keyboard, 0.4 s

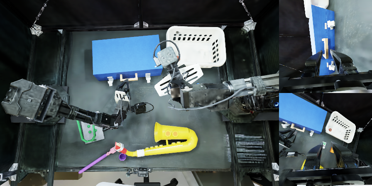R 113 600 211, 0 80 60, 88 -29 38, 28. L -74 783 224, 26 38 89, 4 91 -41, 28. Camera 860, -2 98 22, 100 2 0

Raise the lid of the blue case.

L> d3 f5 w11
